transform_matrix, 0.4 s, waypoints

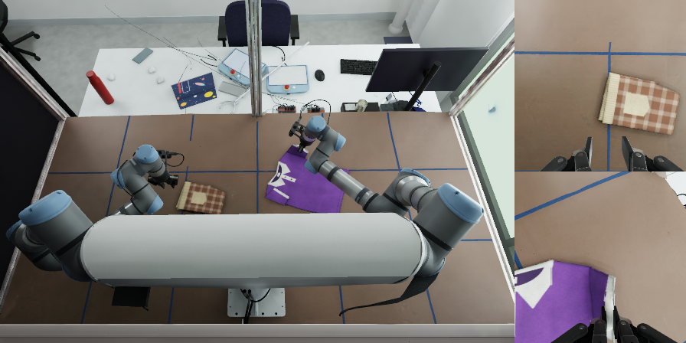R 707 -252 73, 18 12 -98, 86 -50 9, 12. L 424 416 218, 0 0 -100, -1 -100 0, 44. Camera -163 -26 1544, 44 1 -90, -1 -100 -2
right matrix: 0.478 0.860 0.177 0.707 0.857 -0.501 0.120 -0.252 0.192 0.094 -0.977 0.073; gripper: 0.012
left matrix: 1.000 -0.010 -0.001 0.424 -0.010 -1.000 -0.004 0.416 -0.001 0.004 -1.000 0.218; gripper: 0.044

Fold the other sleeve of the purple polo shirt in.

right matrix: 0.385 0.805 0.451 0.674 0.898 -0.440 0.020 -0.236 0.214 0.398 -0.892 0.080; gripper: 0.000
left matrix: 1.000 -0.010 -0.001 0.424 -0.010 -1.000 -0.003 0.416 -0.001 0.003 -1.000 0.218
